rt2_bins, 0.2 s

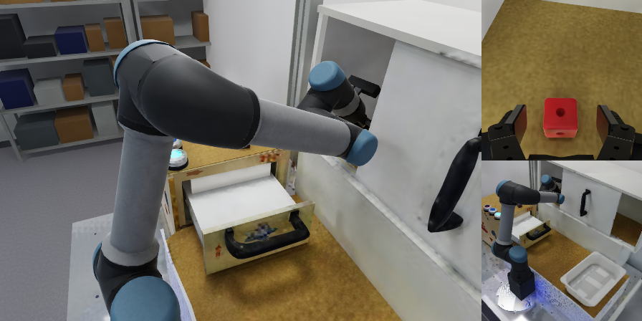R 691 278 308, 70 12 -71, 17 -99 0, 58. Camera 40 -358 768, 30 77 -57, 93 -37 0

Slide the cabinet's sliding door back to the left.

0 127 128 129 128 128 128 81
